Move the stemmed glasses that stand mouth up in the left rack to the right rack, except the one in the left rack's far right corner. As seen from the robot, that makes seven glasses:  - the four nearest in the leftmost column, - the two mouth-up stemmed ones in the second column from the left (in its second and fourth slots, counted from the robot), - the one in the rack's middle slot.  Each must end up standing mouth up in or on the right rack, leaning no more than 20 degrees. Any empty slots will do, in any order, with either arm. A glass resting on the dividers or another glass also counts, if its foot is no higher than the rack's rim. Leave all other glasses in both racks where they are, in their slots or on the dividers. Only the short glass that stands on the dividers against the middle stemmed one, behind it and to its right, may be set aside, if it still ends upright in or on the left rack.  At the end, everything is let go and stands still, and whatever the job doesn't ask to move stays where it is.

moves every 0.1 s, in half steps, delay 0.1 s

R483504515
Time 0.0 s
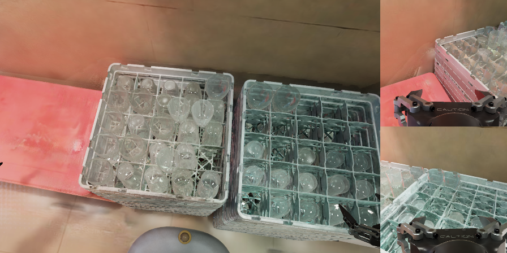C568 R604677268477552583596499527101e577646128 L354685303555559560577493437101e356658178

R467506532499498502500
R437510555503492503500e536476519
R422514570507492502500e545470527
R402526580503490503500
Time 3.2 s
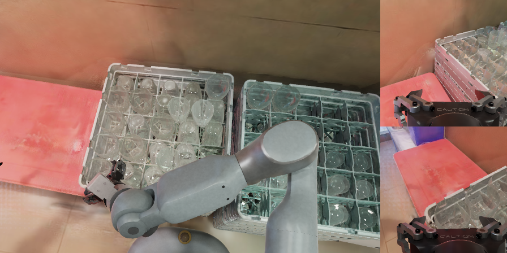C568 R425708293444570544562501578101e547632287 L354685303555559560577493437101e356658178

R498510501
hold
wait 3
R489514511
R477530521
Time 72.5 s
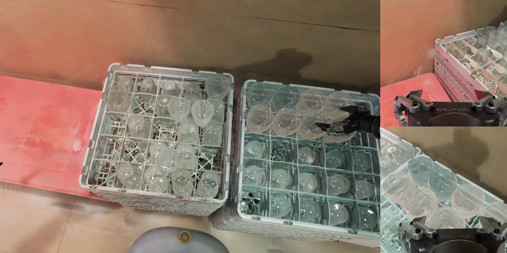C568 R602695335465577554584500554100e614603212 L354685303555559560577493437101e356658178

R346504514503490503500
R343506509501488504500
R347506510503488503500
R349506511503488503500
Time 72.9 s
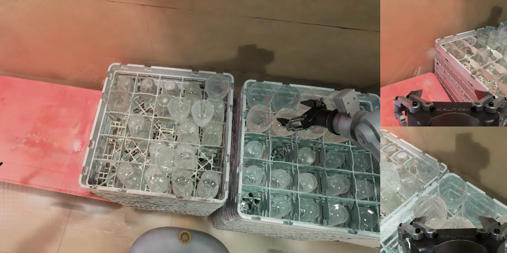C568 R572695339460574554581500559100e612601218 L354685303555559560577493437101e356658178

R349506509503488503500
R349504511503488503500
R351506511504488505500
R352506513504488505500e467506576
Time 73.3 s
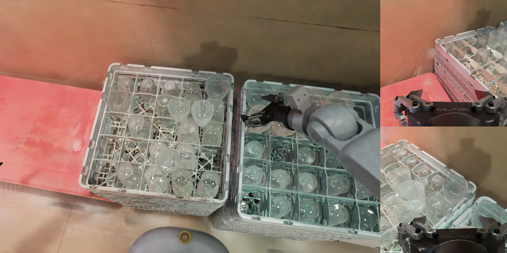C568 R541694344455571554577500564100e607598231 L354685303555559560577493437101e356658178

R353508510503488503500e464510579
R351506511504488505500
R353504510504488505500
R356504514503488503500
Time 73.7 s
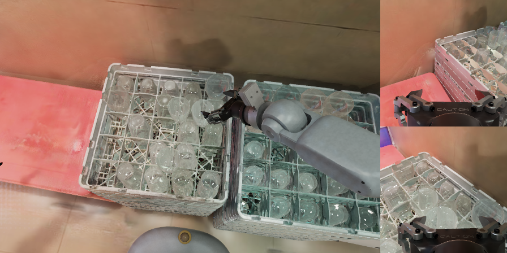C568 R511695347448567553571501570100e598598248 L354685303555559560577493437101e356658178

R357502517503490503500
R358502519503492503500e432528577
R357504517503492503500e429534574
R357502517504492505500
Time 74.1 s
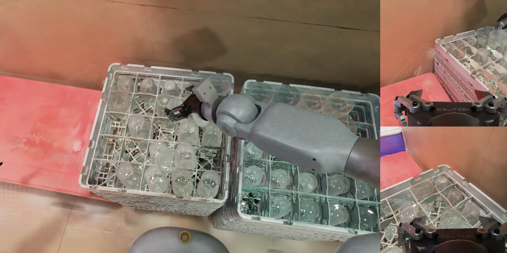C568 R477695351442565550566500575100e580602267 L354685303555559560577493437101e356658178

R358502519504492505500
R361504523503494503500
R375524527502494501500
R386540530503496503500e418574548
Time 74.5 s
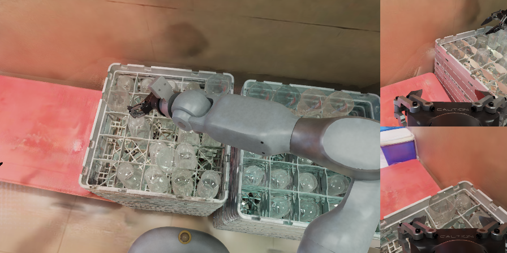C568 R451696355438562549562500578100e565607278 L354685303555559560577493437101e356658178

R423558530e444588537
R449568525
R475560524
R486546516
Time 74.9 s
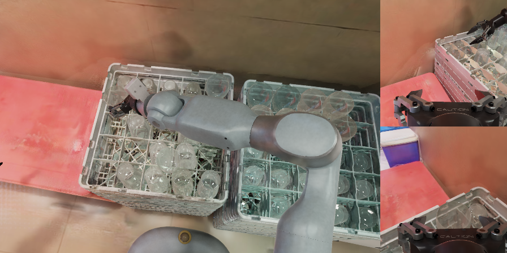C568 R434708360437560548561501579100e552621285 L354685303555559560577493437101e356658178

R498526509e499538502
R501512502e508528500
hold
R505500503
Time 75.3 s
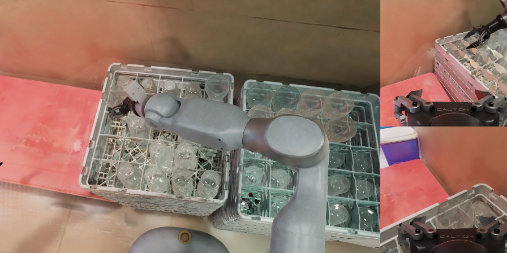C568 R433711361437561548561501579100e550626286 L354685303555559560577493437101e356658178

R504502501
R504502501
hold
hold
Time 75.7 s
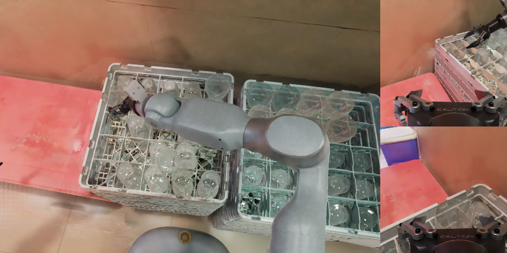C568 R434711362437561549561500579100e550627286 L354685303555559560577493437101e356658178

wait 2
R489514511
R477526523
R474538524
R481544522e476556503
R493538512e491552498
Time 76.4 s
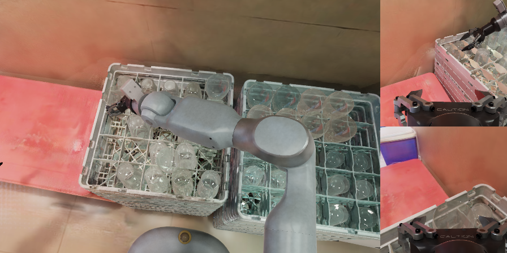C568 R430717365437561549561500579100e545631287 L354685303555559560577493437101e356658178

R497528503
R496510501498498501473
R496502499500498500473
R498498501500500500481e504512499
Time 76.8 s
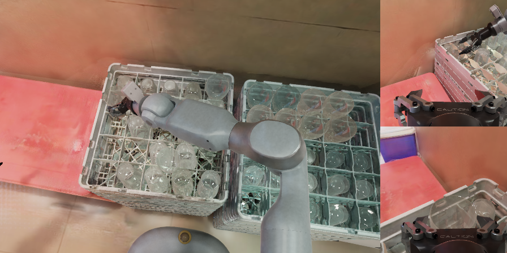C568 R430721366437561548561501579089e544637287 L354685303555559560577493437101e356658178

R498498499500500500487e506516498
R499482504501500502487
R500468506500500500487
R500454506
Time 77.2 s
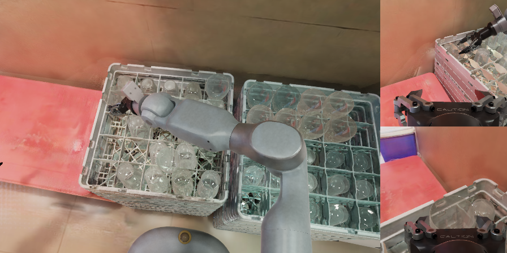C568 R430720367438562548561500579086e545637287 L354685303555559560577493437101e356658178

R496444507
R495446505
R497446503e514490498
R497446503e514492498
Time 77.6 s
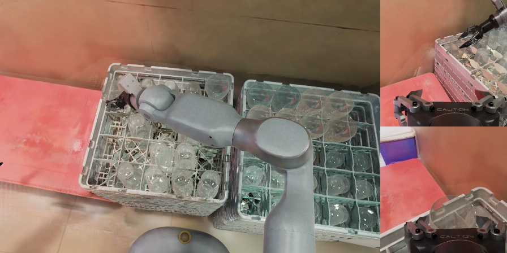C568 R430712367438562548561500579086e546633287 L354685303555559560577493437101e356658178

R495446504
R497444503
R497442503
R498428507
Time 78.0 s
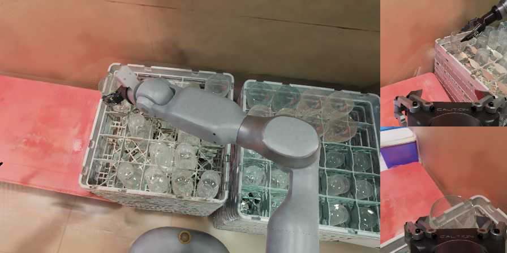C568 R430703367438562548561501579086e548630286 L354685303555559560577493437101e356658178

R498418509
R499386513
R502364514
R534366497503502503490e540412478
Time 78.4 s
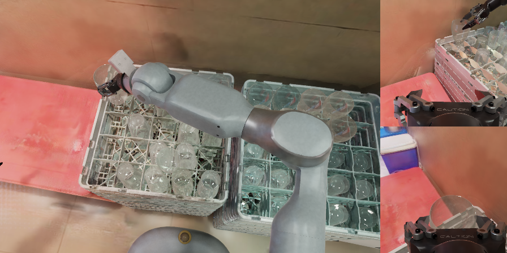C568 R430686368438563547561501579086e551621285 L354685303555559560577493437101e356658178

R570382476e573408463
R610434455504504499490
R623474436
R627498429500502500490e619466427
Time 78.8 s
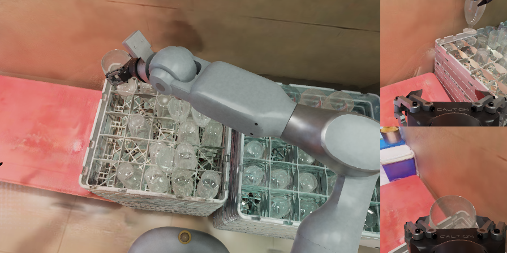C568 R447667363439561550564501577086e566607277 L354685303555559560577493437101e356658178

R626496439502504499490e606460418
R628492445
R630494445502502499490
R630496447500506500490
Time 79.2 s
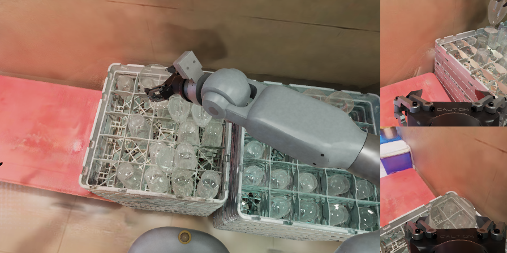C568 R475668351440561552566501575086e589602260 L354685303555559560577493437101e356658178

R628496447e581490390
R629494449502504499490e573492382
R634492454502506499490
R631494450502506499490
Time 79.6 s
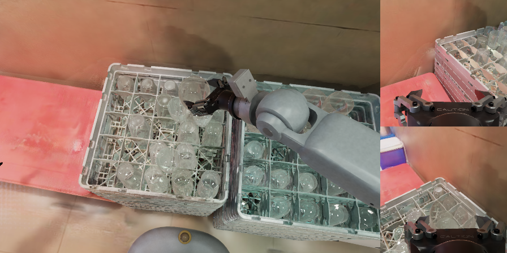C568 R507668340443561554569501572086e607604234 L354685303555559560577493437101e356658178

R632496452502506499490
R630494453502506501490
R633492456502508501490e529548375
R633492454500506500490e519556382
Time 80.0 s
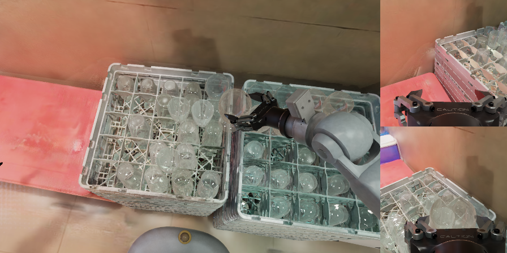C568 R532668330445561557572501569086e616613211 L354685303555559560577493437101e356658178

R635492456502506499490
R639492461502508501490
R638494459502506501490
R626514460502506499490
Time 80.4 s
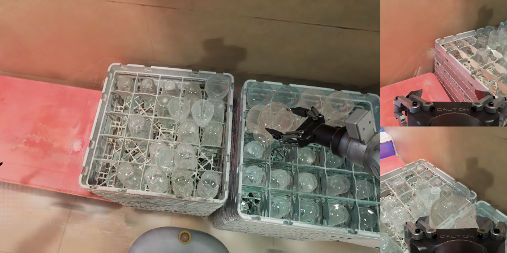C568 R559669320446562558574501568086e618628190 L354685303555559560577493437101e356658178

R614534462502508499490
R563556474
R526572489
R504564501
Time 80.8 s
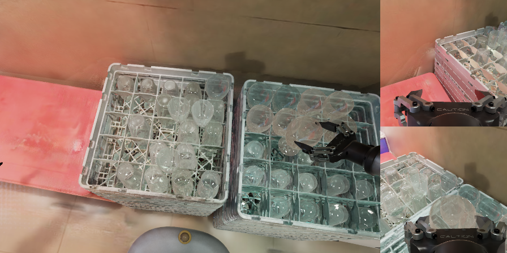C568 R577677313448561560576500565086e616639178 L354685303555559560577493437101e356658178

R505550511
R505522511
R507508504
R505498503
